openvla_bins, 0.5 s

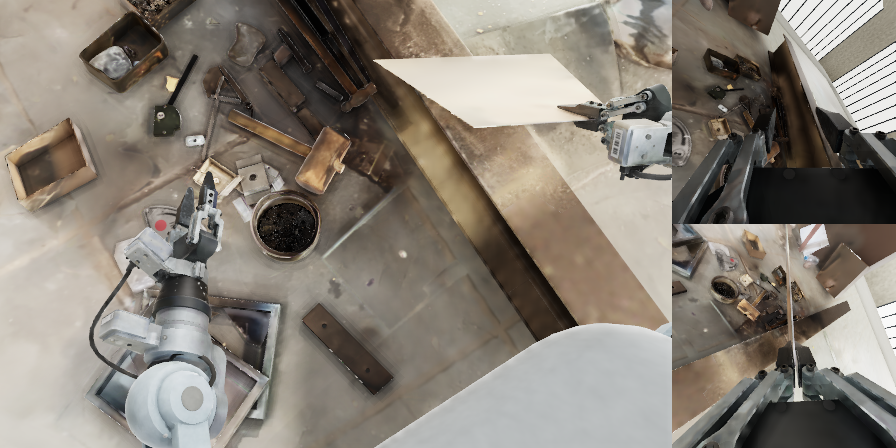R 268 -134 807, -62 -32 72, -3 -90 -43, 3. L -183 -50 919, 0 -85 52, 64 -40 -65, 47. Camera 1201, 0 -29 -96

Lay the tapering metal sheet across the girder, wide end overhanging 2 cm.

105 114 174 173 131 136 0 159 124 137 135 161 125 116
